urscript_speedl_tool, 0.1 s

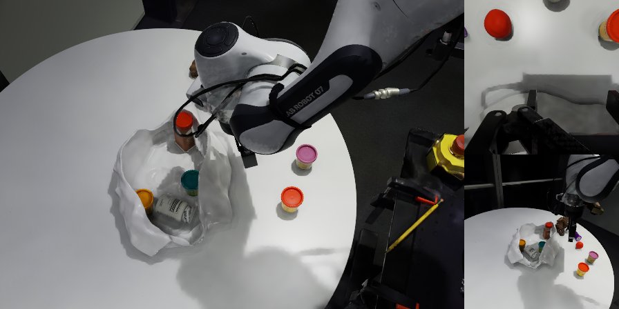R 32 826 480, 16 99 3, 21 -1 -98, 71. Camera 972, 0 87 49, 100 0 0

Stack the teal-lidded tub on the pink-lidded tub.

speedl(in_tool([-0.118, 0.003, -0.043, 0.00, 0.13, 0.00]), a=5)
rq_move(41)
